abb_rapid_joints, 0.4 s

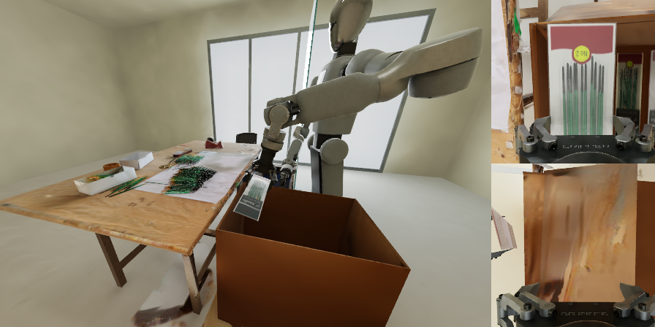R joints -57 72 -40 70 99 -8 -20, 301 207 -64, 34 92 -22, -5 -21 -98, 101. L joints 45 -13 12 -101 14 9 61, 435 414 61, 23 -6 -97, -95 22 -24, 80. Camera 455 953 362, 4 -94 -34, -100 -5 0
T_ROB_R: MoveAbsJ [-57.4,72.3,-40.1,69.9,99.1,-8.0,-20.5], vmax, fine, tool0;
T_ROB_R: g_MoveTo 101.2;
T_ROB_L: MoveAbsJ [45.3,-12.6,11.6,-100.5,13.6,9.2,61.3], vmax, fine, tool0;
T_ROB_L: g_MoveTo 80.2;

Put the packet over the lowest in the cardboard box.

T_ROB_R: MoveAbsJ [-57.4,79.4,-39.8,53.9,98.7,-9.4,-31.0], vmax, fine, tool0;
T_ROB_R: g_MoveTo 101.4;
T_ROB_L: MoveAbsJ [50.9,-22.3,15.3,-89.3,21.8,6.0,56.7], vmax, fine, tool0;
T_ROB_L: g_MoveTo 65.2;
